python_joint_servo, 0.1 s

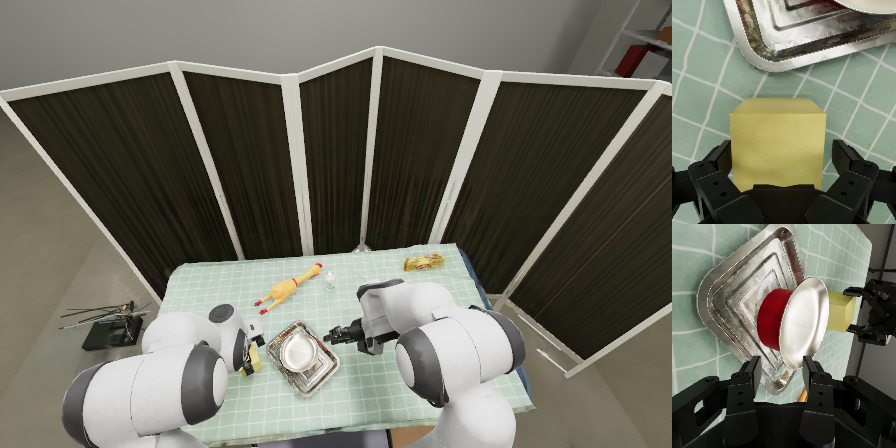R joints -1 12 14 -146 85 131 66, 406 -14 100, 2 80 -60, -11 59 80, 38. L joints 10 2 -4 -161 -1 162 25, 366 288 56, -2 -1 -100, -89 -45 2, 85. Camera -58 -17 1161, 70 -2 -71, -4 -100 0
right.servo_j([-0.020, 0.205, 0.240, -2.544, 1.481, 2.291, 1.160])
right.gripper.move(0.038)
left.servo_j([0.182, 0.040, -0.076, -2.810, -0.018, 2.832, 0.443])
left.gripper.move(0.085)

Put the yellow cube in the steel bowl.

right.servo_j([-0.058, 0.162, 0.200, -2.553, 1.364, 2.238, 1.231])
left.servo_j([0.186, 0.055, -0.071, -2.810, -0.004, 2.861, 0.449])
